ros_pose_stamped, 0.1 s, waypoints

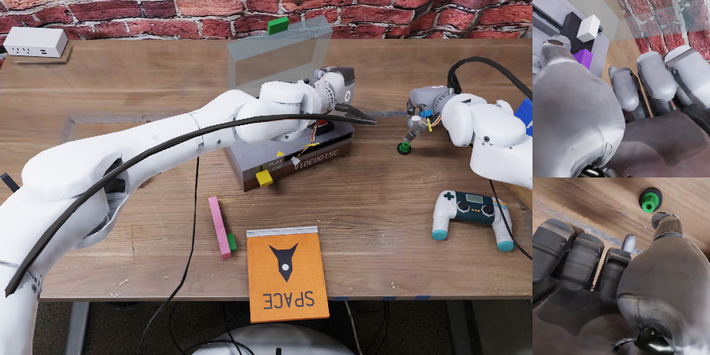R 673 -303 68, -2 -8 -100, -96 30 0, 30, tips -60 -144 234, -57 -182 234, -28 -144 134, -8 -148 132, 10 -153 129. L 718 -79 141, 79 40 -47, 48 -88 5, 60, tips -74 132 220, -74 203 220, -32 146 134, -10 144 129, 6 152 117. Camera 40 13 880, 53 1 -85, 1 -100 0
right_pose: {position: {x: 0.6734, y: -0.3026, z: 0.0677}, orientation: {x: 0.593, y: -0.804, z: 0.024, w: 0.031}}
right_gripper: {position: 0.0298}
right_thumb: {thumb_x: -0.0603, thumb_y: -0.1445, thumb_z: 0.2339}
right_index: {index_x: -0.0572, index_y: -0.1823, index_z: 0.2342}
right_middle: {middle_x: -0.0284, middle_y: -0.1445, middle_z: 0.1337}
right_ring: {ring_x: -0.0082, ring_y: -0.1481, ring_z: 0.1325}
right_little: {little_x: 0.0103, little_y: -0.1531, little_z: 0.1294}
left_pose: {position: {x: 0.7176, y: -0.0791, z: 0.1410}, orientation: {x: -0.827, y: -0.225, z: -0.504, w: 0.106}}
left_gripper: {position: 0.0595}
left_thumb: {thumb_x: -0.0742, thumb_y: 0.1319, thumb_z: 0.2204}
left_index: {index_x: -0.0744, index_y: 0.2030, index_z: 0.2204}
left_middle: {middle_x: -0.0324, middle_y: 0.1456, middle_z: 0.1344}
left_ring: {ring_x: -0.0101, ring_y: 0.1437, ring_z: 0.1291}
left_little: {little_x: 0.0058, little_y: 0.1515, little_z: 0.1171}

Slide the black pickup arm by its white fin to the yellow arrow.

right_pose: {position: {x: 0.6734, y: -0.3024, z: 0.0673}, orientation: {x: 0.594, y: -0.804, z: 0.024, w: 0.033}}
right_gripper: {position: 0.0323}
right_thumb: {thumb_x: -0.0603, thumb_y: -0.1446, thumb_z: 0.2339}
right_index: {index_x: -0.0571, index_y: -0.1822, index_z: 0.2341}
right_middle: {middle_x: -0.0284, middle_y: -0.1444, middle_z: 0.1338}
right_ring: {ring_x: -0.0082, ring_y: -0.1481, ring_z: 0.1324}
left_pose: {position: {x: 0.7235, y: -0.0751, z: 0.1370}, orientation: {x: -0.826, y: -0.223, z: -0.507, w: 0.107}}
left_gripper: {position: 0.0387}
left_thumb: {thumb_x: -0.0717, thumb_y: 0.1379, thumb_z: 0.2202}
left_index: {index_x: -0.0721, index_y: 0.1974, index_z: 0.2204}
left_ring: {ring_x: -0.0101, ring_y: 0.1437, ring_z: 0.1290}
